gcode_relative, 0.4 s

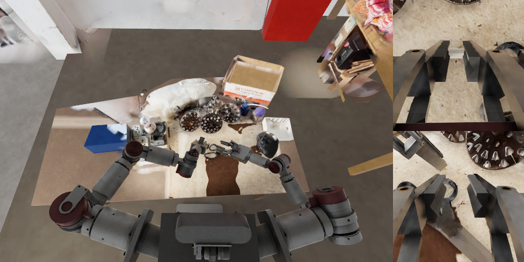R 428 -113 59, 52 66 -54, 79 -62 0, 27. L 457 -11 26, 52 -19 -83, -32 -95 1, 16. Camera -2 38 1191, 42 0 -91, 0 -100 1

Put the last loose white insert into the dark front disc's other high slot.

T1 G91 G1 X0.0 Y0.0 Z0.0 A0.0 B0.0 C0.0 S27.4
T2 G91 G1 X-11.2 Y18.1 Z0.2 A-1.8 B-5.6 C-0.6 S14.0
